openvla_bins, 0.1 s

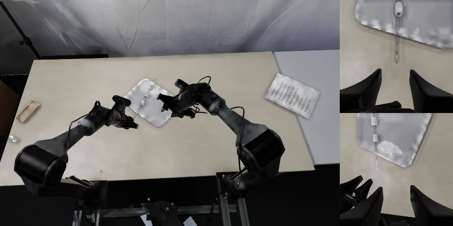R -6 -7 845, -46 28 84, 83 46 30, 41. L -198 36 922, 14 13 98, 92 34 -18, 41. Camera 925, 0 -46 -89

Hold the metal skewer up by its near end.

128 128 128 128 128 128 105 129 128 137 129 128 127 93
